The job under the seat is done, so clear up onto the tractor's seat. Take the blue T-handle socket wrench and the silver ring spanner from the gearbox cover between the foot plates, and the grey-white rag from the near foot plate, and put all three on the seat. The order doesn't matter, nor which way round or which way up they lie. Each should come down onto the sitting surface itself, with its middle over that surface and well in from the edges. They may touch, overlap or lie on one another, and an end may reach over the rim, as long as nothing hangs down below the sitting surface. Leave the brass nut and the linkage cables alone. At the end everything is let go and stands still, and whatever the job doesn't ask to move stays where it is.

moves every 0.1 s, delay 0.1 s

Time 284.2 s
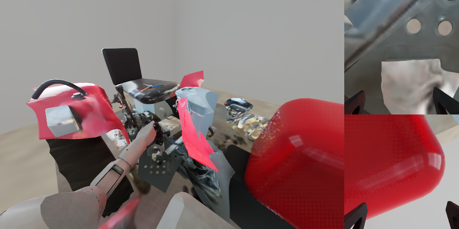C535 R602553272543560568440463571089e649539156 L473686400518598508510506401079e424640295 E533535

L495500502
L495498504
hold
hold
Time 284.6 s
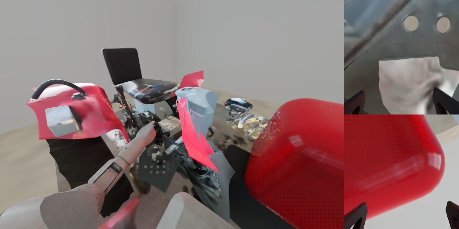C535 R602553272543560568440463571089e649539156 L472686400517598507509505401079e421638297 E533535

hold
hold
hold
L499503500498500499500
L499506501497499499500
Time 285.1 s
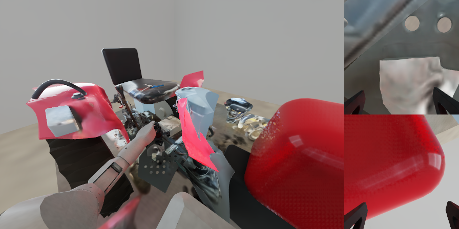C535 R602553272543560568440463571089e649539156 L472686400517598507510505401079e421638297 E533535

L500507501497499500500
L501506501497500499500
L501506501496500499500e497494508
L501506500496499499500e495493508
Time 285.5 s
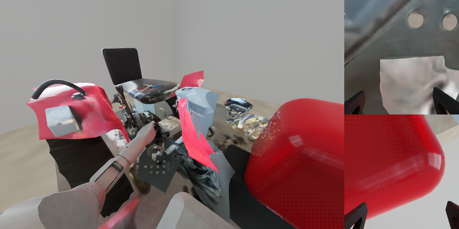C535 R602553272543560568440463571089e649539156 L471689401517598504511502401079e422637298 E533535

L498505501497499500500
L495503505498499500500
L498504504498499500500
L500505502497499499500
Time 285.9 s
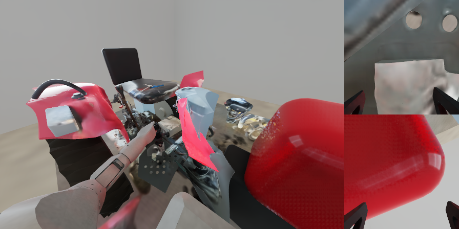C535 R602553272543560568440463571089e649539156 L471692401518598499513497401079e422636301 E533535

L501506501496499499500e499494508
L501506500497500499500e497493508
L499505501497500500500
L495504505498499500500
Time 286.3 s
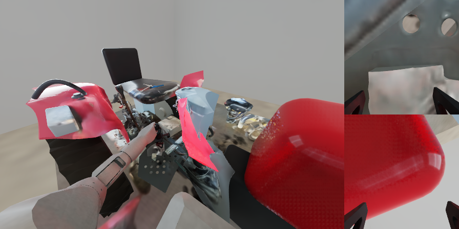C535 R602553272543560568440463571089e649539156 L472695400519598494513492401079e422634303 E533535

L498503504497499500500
L501504501
L501505500
L501506499e496497502
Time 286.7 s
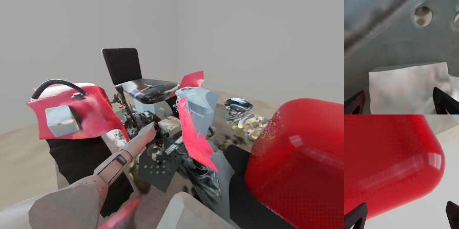C535 R602553272543560568440463571089e649539156 L470697402519598493515490402079e423633305 E533535

L502507498e495496502
L500506499
L496504503
L497506502
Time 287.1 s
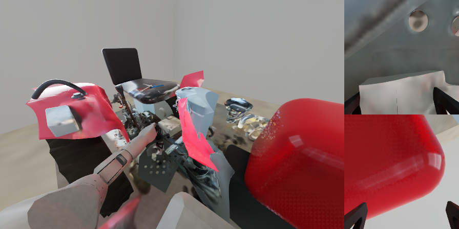C535 R602553272543560568440463571089e649539156 L472699401520598491514488402079e423633305 E533535

L498507501
L498508501
L498510501
L500500500500500500500
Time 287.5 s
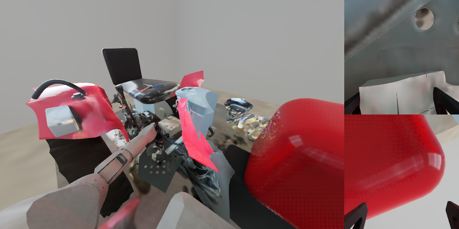C535 R602553272543560568440463571089e649539156 L471699402520598491515488402079e424633306 E533535

L500500500
hold
L499502499
hold
L500502499500500500460
L500502500500500500460
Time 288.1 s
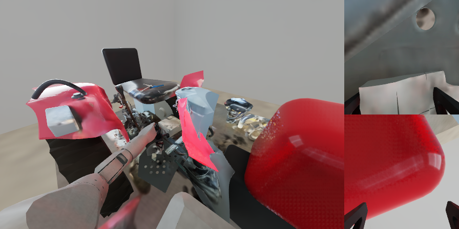C535 R602553272543560568440463571089e649539156 L471699402520598492515488402073e424633306 E533535

L500502499500500500463
L500503498499500500464
L500503498499500500465
L500503498500500500465
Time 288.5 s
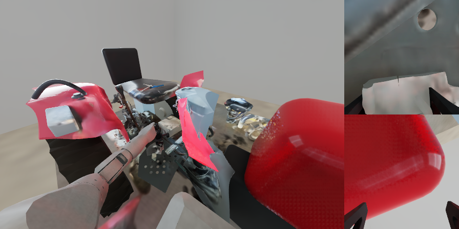C535 R602553272543560568440463571089e649539156 L471699403521598492515489402066e424633306 E533535

L500504498
L500504498
L500504498
L500504498
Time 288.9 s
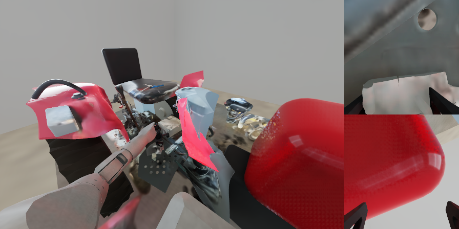C535 R602553272543560568440463571089e649539156 L471699403521598492515489402066e424633306 E533535

L500503498
L500503498
L500504498
L500504498
L500503498
L500503498
L500500500
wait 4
L499502499500500500466
L499503498500500500467
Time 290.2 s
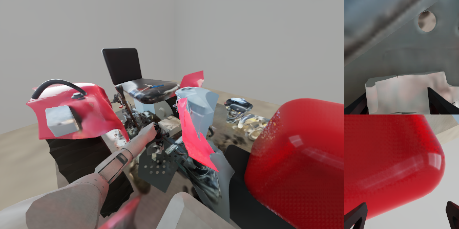C535 R602553272543560568440463571089e649539156 L471698403521597492515489402063e424633306 E533535

L499503498500500500467
L499504498500500501468
L499504498
L498505498
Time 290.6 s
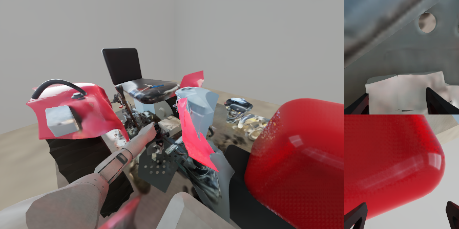C535 R602553272543560568440463571089e649539156 L472698404522597493515489402061e424632306 E533535

L498506497
L497511495499500501476
L499507494498500500495
L498508494
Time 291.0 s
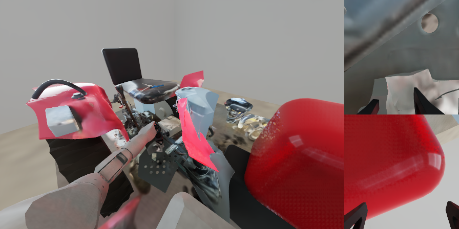C535 R602553272543560568440463571089e649539156 L471697405521597494515491402034e424632307 E533535

L498508494
L499508494
L499508494498500501506
L498508494
L498508494
L499508493
L499508493
L498508493
L499509493
L499508493
L499508493
L499508493
L499508493
L499509493
L499508493
L499508493
L499508493
L499509493
L499504493498500500509
L499499493
L499500493498500500490
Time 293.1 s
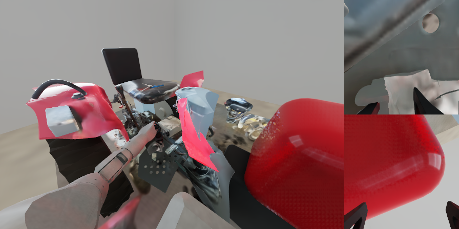C535 R602553272543560568440463571089e649539156 L471697405521598494515491402033e424632307 E533535

L498502494
L499502495498500500467
L499502496498500500468
L499501496498500500469
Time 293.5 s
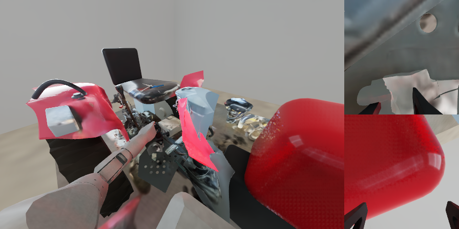C535 R602553272543560568440463571089e649539156 L471696404521598494515491401031e423632306 E533535

L499502496
L498502496
L498502496
L499502497
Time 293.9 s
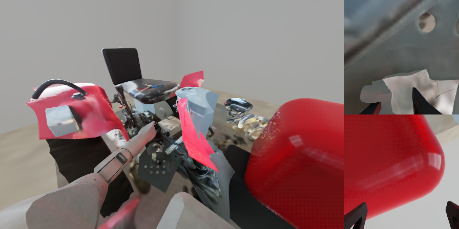C535 R602553272543560568440463571089e649539156 L471696404521597493515490402031e423632306 E533535

L499502498
L499501498
L499501498
L499501498
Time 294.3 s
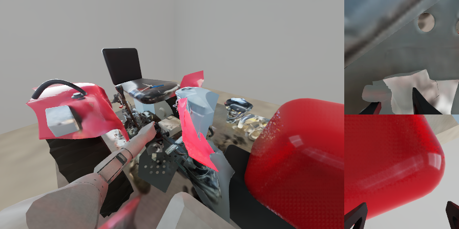C535 R602553272543560568440463571089e649539156 L471696404521597493515490402031e423632306 E533535

L499501498
L500502499
L500502499
hold
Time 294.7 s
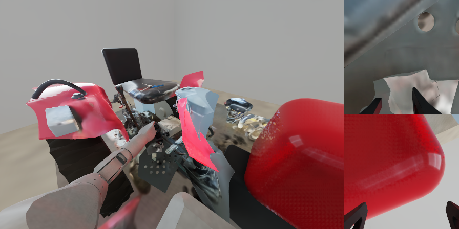C535 R602553272543560568440463571089e649539156 L471696404521597493515490402031e423632306 E533535

L500501498
L500501498
L500502499
L500502499
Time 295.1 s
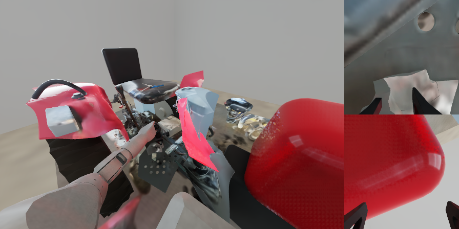C535 R602553272543560568440463571089e649539156 L471696404521597493515490402031e423632307 E533535

L500502498
L500502498
L500502499
L500502499
L500502498
L500502498
L500502498500500501472
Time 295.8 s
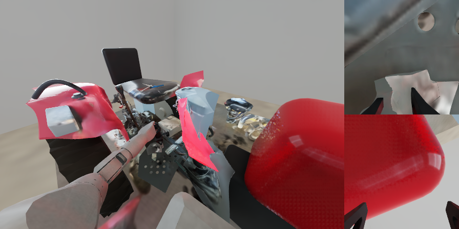C535 R602553272543560568440463571089e649539156 L471696404521597493515489402028e423632307 E533535

L500503499500500501473
L500503499500500500473
L500503498
L500503498
L500503498
L500498498500501501514
L500494498500501501509
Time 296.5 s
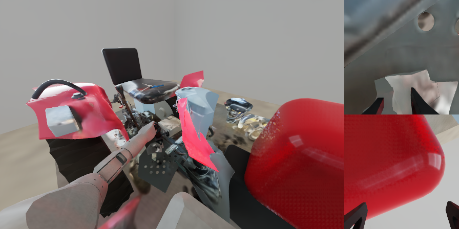C535 R602553272543560568440463571089e649539156 L471696404521597493515489402027e423632306 E533535

L500495499500500500508
L501495503
L502494504
L501494505
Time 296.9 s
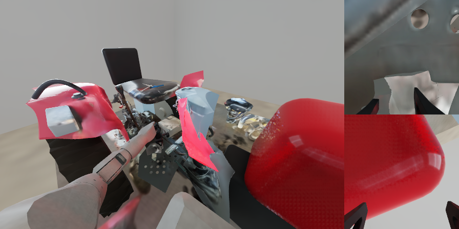C535 R602553272543560568440463571089e649539156 L471697402520598491515488402034e422632306 E533535

L501494505
L501494505
L501495504
L501496503
L501497503
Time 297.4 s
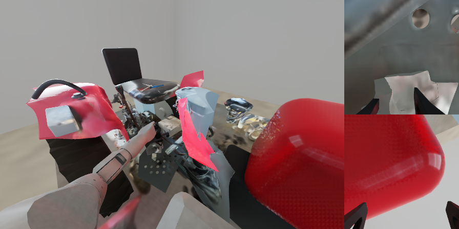C535 R602553272543560568440463571089e649539156 L471696402520598491515488402035e422632306 E533535

L501498502
hold
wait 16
L500498500
L500496500
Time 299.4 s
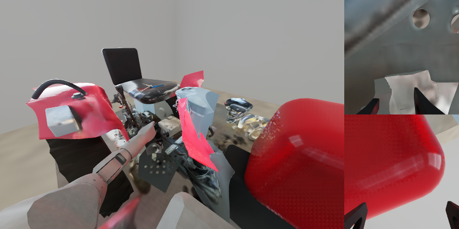C535 R602553272543560568440463571089e649539156 L471696402520598491515488402035e422632306 E533535

L500497500500500500465
L499499500500500500465
L499500499500500501479
L499501499500500501494
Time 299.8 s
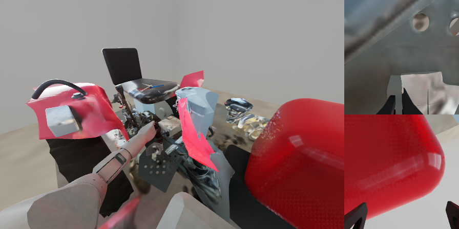C535 R602553272543560568440463571089e649539156 L471695403521597492515489402006e422632306 E533535

L499501499499500500494
L499501499499500500494
hold
hold
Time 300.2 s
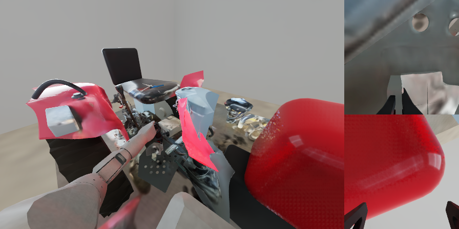C535 R602553272543560568440463571089e649539156 L471695402521597492515489402006e422632306 E533535

hold
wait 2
L503493499502500500494
L506487498504500499494
L512481497511499498494
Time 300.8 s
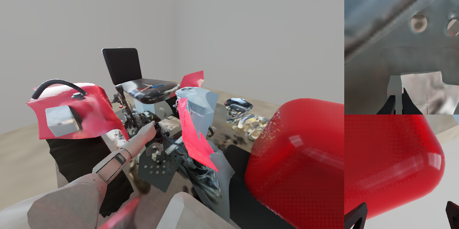C535 R602553272543560568440463571089e649539156 L472693402521598493515490402006e421632305 E533535

L515481495516499497494
L522482490517500495494
L527483487516500493494
L531476487515500492494
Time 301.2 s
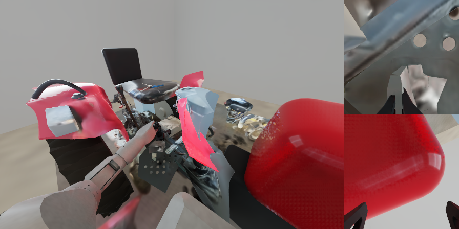C535 R602553272543560568440463571089e649539156 L478683402526595515516511402006e417636297 E533535

L530469488514500492494
L521459495514500492494
L514452499514499492494
L507470500508499495494
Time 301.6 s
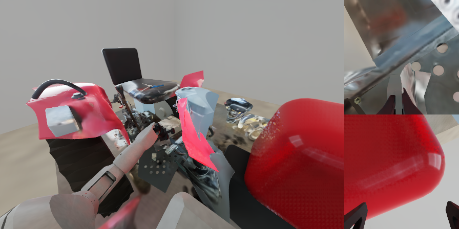C535 R602553272543560568440463571089e649539156 L488670399536587533518528406006e417641288 E533535

L503492499e504504495
L501503499e505503497
L501503500
hold
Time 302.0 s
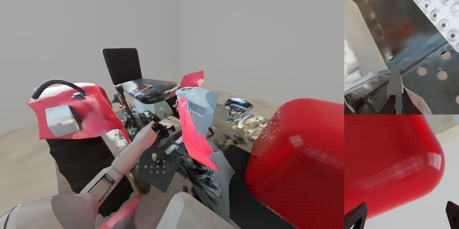C535 R602553272543560568440463571089e649539156 L490664399538584538520533408006e417642286 E533535

hold
hold
hold
hold
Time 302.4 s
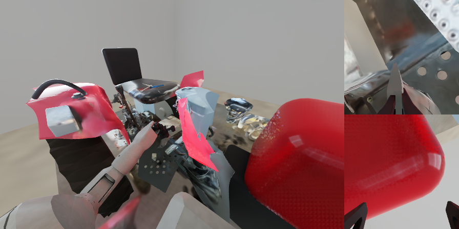C535 R602553272543560568440463571089e649539156 L490664399538584538520533408006e417642286 E533535

hold
L500476503505499498494
L500452507509498495494
L500439511511497494494
L500440514512497493494
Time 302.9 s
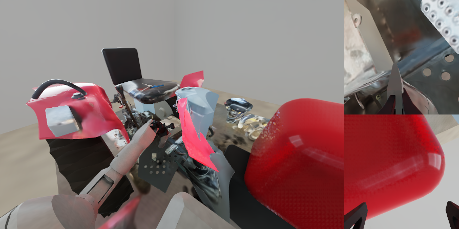C535 R602553272543560568440463571089e649539156 L489654401541580544523538410006e418642286 E533535

L501441517512497493494e516504506
L500442519512496493494e520504509
L504443520511497492494
L505444520511498492494
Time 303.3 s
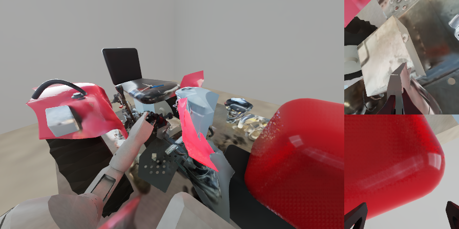C535 R602553272543560568440463571089e649539156 L487631408544568559532549419006e422642289 E533535

L501442525511497493494
L501441527510497493494
L504444527509497494494e523491528
L503447528508497495494e525489529
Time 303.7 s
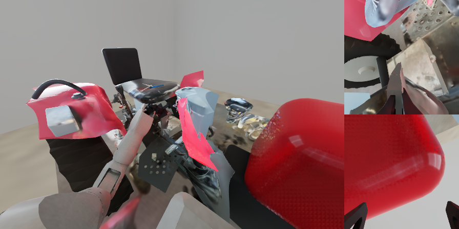C535 R602553272543560568440463571089e649539156 L488609418548555569540556428006e428640297 E533535

L506452526507498495494
L508456524506499496494
L508461521505499497494
L509465519504499498494
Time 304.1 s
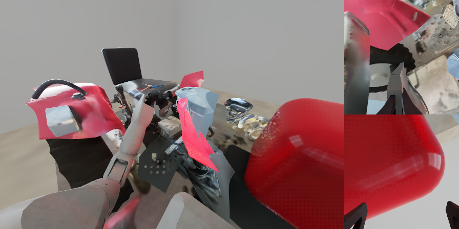C535 R602553272543560568440463571089e649539156 L490592428549546574545560434006e436635308 E533535

L509464520504499499494
L509461522504498499494
L510453527503498499494e522473532
L511447530503498500494e525467536
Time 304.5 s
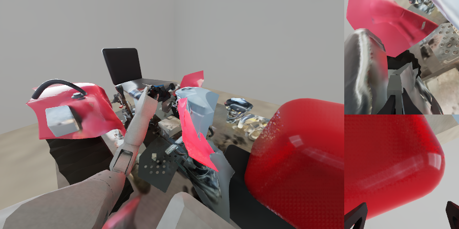C535 R602553272543560568440463571089e649539156 L495580435548542577546562436006e441628318 E533535

L511443533502498501494
L511440535501498501494e521451541
L501439540500497503494e517443543
L493436546499496505494e515435543
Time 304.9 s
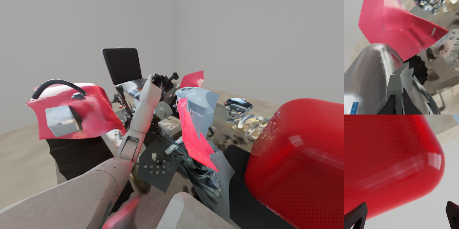C535 R602553272543560568440463571089e649539156 L500565446546542578546564438006e449616330 E533535

L481439550497495507494e509427543
L471441555496494510494e506420541
L463449553496494510494e501424535
L456456550496494511494e497427530
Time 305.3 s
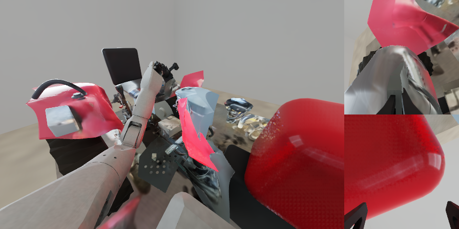C535 R602553272543560568440463571089e649539156 L497552459541547578544565438006e452600340 E533535

L452462547496494511494e496431525
L460471534497495508494e496447518
L459478530497495507494e494455513
L460483525497496507494
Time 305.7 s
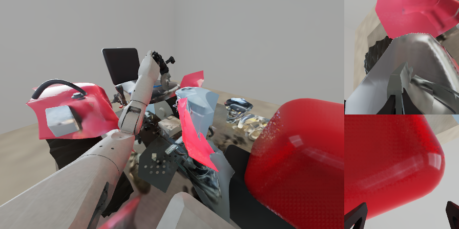C535 R602553272543560568440463571089e649539156 L486544472531555578540567437006e451583347 E533535

L462489522498496506494
L476493513499498504494
L477495512499498504494
L471498515498497506494
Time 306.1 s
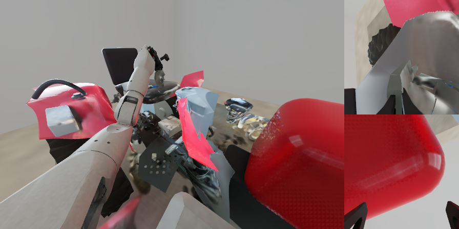C535 R602553272543560568440463571089e649539156 L473541479524559577537568437006e450571350 E533535

L464497518498496507494
L471492512500497504494
L470493510500497504494
L468498512500497506494
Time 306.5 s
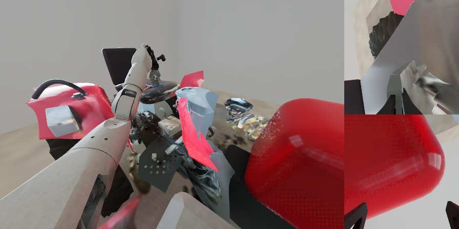C535 R602553272543560568440463571089e649539156 L463541485516563576534569436006e449563351 E533535

L462501514499496507494
L474498509500497504494
L471495508501497504494
L467498509501497506494
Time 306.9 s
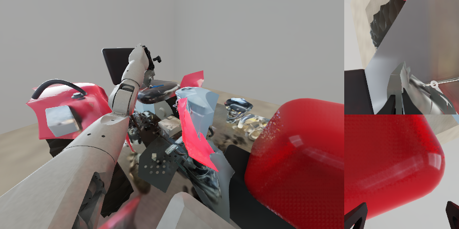C535 R602553272543560568440463571089e649539156 L452543489508565576530571436006e448556351 E533535

L461502510500495508494
L472499507500496505494
L478507506500497504494
L479518508501497506494
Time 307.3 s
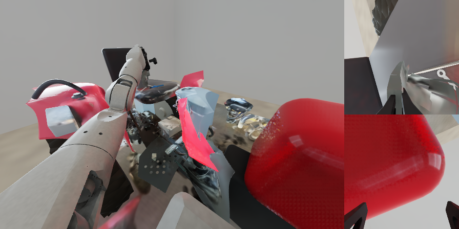C535 R602553272543560568440463571089e649539156 L440545492499566575527573437006e447550351 E533535

L482518507500497505494
L498525505
L513527505
L520527506
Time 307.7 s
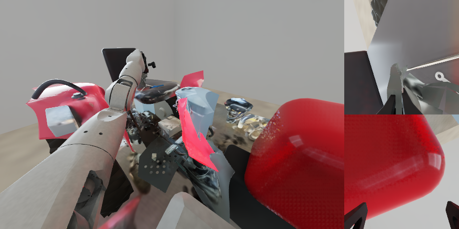C535 R602553272543560568440463571089e649539156 L435552495493566575525574438006e447551351 E533535

L518521503
L514517503
L511515503
L510513503
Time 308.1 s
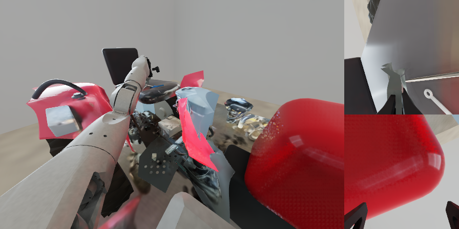C535 R602553272543560568440463571089e649539156 L443560496493566575524574437006e450556352 E533535

L508514502
L506511502
L506509502
L505507501
